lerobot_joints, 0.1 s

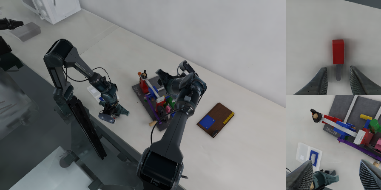R joints 16 77 -71 33 66 9, 268 -108 296, 27 57 -77, 11 -82 -57, 59. L joints -56 100 -38 6 34 97, 130 93 14, 4 2 -100, -32 95 0, 30. Camera -153 -356 907, 44 39 -81, 67 -75 0
{"right_j1.pos": 16.1, "right_j2.pos": 77.1, "right_j3.pos": -70.9, "right_j4.pos": 33.0, "right_j5.pos": 65.5, "right_j6.pos": 8.9, "right_grip.pos": 59, "left_j1.pos": -55.8, "left_j2.pos": 100.3, "left_j3.pos": -38.3, "left_j4.pos": 6.1, "left_j5.pos": 33.9, "left_j6.pos": 96.5, "left_grip.pos": 30}

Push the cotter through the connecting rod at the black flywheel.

{"right_j1.pos": 16.1, "right_j2.pos": 77.1, "right_j3.pos": -70.9, "right_j4.pos": 33.0, "right_j5.pos": 65.5, "right_j6.pos": 8.9, "right_grip.pos": 60, "left_j1.pos": -55.8, "left_j2.pos": 100.3, "left_j3.pos": -38.3, "left_j4.pos": 6.2, "left_j5.pos": 33.9, "left_j6.pos": 96.4, "left_grip.pos": 27}
